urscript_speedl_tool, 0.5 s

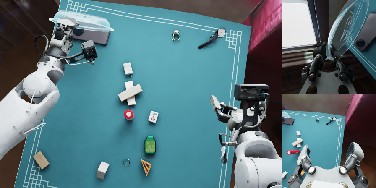R 261 683 107, 2 61 80, 100 0 -2, 121. L -229 755 361, 25 20 95, 0 98 -21, 10. Camera 948, 0 99 16, 100 0 0

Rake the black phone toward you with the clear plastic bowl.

speedl(in_tool([0.000, 0.000, 0.000, 0.00, 0.00, 0.00]), a=5) # right
rq_move(0) # right
speedl(in_tool([-0.015, 0.032, -0.139, 0.01, 0.09, -0.08]), a=5) # left
rq_move(255) # left
